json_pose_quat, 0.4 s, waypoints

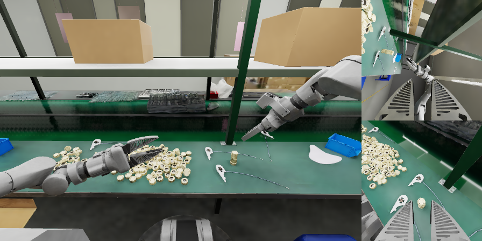R 337 -288 196, 39 39 -83, 71 -70 0, 43. L 213 118 239, 31 -93 19, 17 25 95, 45. Base. Camera -242 26 576, 89 0 -46, 0 -100 0
{"right": {"position": [0.337, -0.288, 0.196], "rotation": [0.111, -0.882, -0.370, -0.269], "gripper": 0.043}, "left": {"position": [0.213, 0.118, 0.239], "rotation": [0.770, 0.611, 0.180, 0.031], "gripper": 0.045}, "base": [0.000, 0.000, 0.000]}

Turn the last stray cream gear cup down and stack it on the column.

{"done": true}
